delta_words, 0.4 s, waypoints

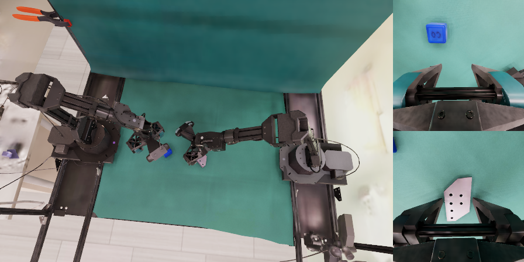R 30 1014 287, 0 100 1, 76 -1 65, 59. L -187 926 314, -1 100 0, -78 -1 -62, 60. Camera 1026, 2 93 37, 100 -2 0

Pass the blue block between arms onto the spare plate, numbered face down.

R right 3 up 44 near 5 ccw 1 tipleft 2 open 2 L right 2 tipaway 0 open 1
